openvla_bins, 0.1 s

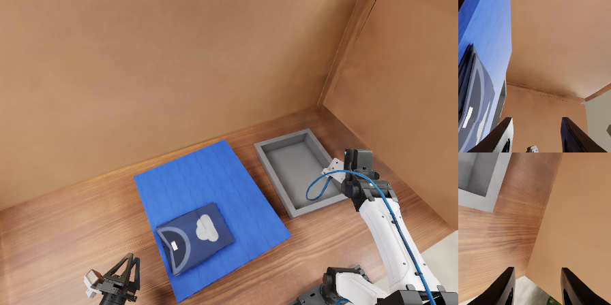R 423 89 773, 57 0 82, 41 -87 -29, 33. L -267 297 673, 23 -76 61, -19 -65 -74, 36. Camera 905, 0 -60 -80

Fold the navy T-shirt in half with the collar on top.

128 128 128 128 128 128 93 129 128 129 128 128 129 97
